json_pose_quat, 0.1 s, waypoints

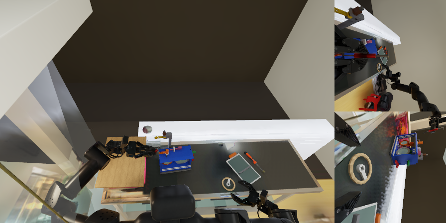R 301 -450 23, 67 69 -26, 72 -70 0, 103. L 420 70 285, 0 -96 -28, -99 4 -16, 12. Camera -85 24 1179, 68 -4 -73, -3 -100 2
{"right": {"position": [0.301, -0.450, 0.023], "rotation": [0.237, -0.732, -0.307, -0.560], "gripper": 0.103}, "left": {"position": [0.420, 0.070, 0.285], "rotation": [0.384, 0.517, -0.611, 0.459], "gripper": 0.012}}

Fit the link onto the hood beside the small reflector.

{"right": {"position": [0.301, -0.451, 0.023], "rotation": [0.237, -0.731, -0.309, -0.561]}, "left": {"position": [0.448, 0.057, 0.303], "rotation": [0.440, 0.538, -0.499, 0.518], "gripper": 0.000}}
